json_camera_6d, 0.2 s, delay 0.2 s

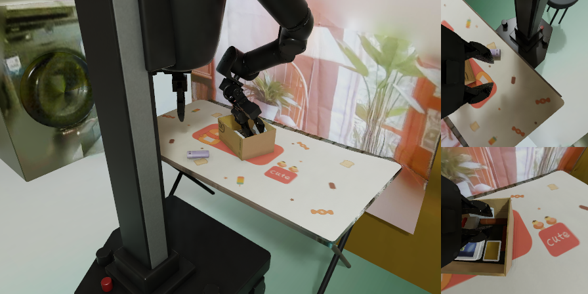R 150 -46 1329, 45 64 62, -78 62 -8, 26. L -152 -120 1306, 0 87 50, -7 -49 87, 57. Camera 672, 0 -87 -50
{"right": {"position": [0.150, -0.046, 1.329], "rotation": [0.442, 0.449, -0.777, -0.778, 0.623, -0.083], "gripper": 0.026}, "left": {"position": [-0.152, -0.120, 1.306], "rotation": [-0.997, 0.032, -0.064, -0.071, -0.495, 0.866], "gripper": 0.057}}

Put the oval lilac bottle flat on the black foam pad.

{"right": {"position": [0.151, -0.049, 1.328], "rotation": [0.439, 0.451, -0.777, -0.780, 0.620, -0.081], "gripper": 0.025}, "left": {"position": [-0.152, -0.120, 1.306], "rotation": [-0.998, 0.032, -0.063, -0.071, -0.495, 0.866], "gripper": 0.057}}
